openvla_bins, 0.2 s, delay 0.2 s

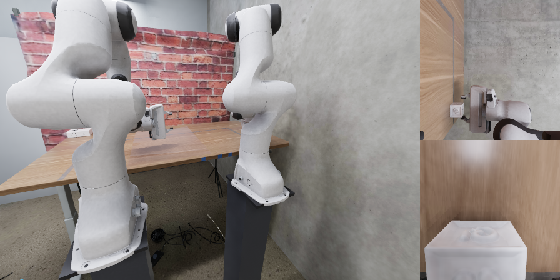R 287 -28 1065, 16 90 41, -40 -32 86, 76. L -234 -111 949, 92 -13 38, 0 -94 -33, 76. Camera 382, 0 -94 -34

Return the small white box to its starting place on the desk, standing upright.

129 117 124 128 128 128 255 128 128 128 128 128 128 254
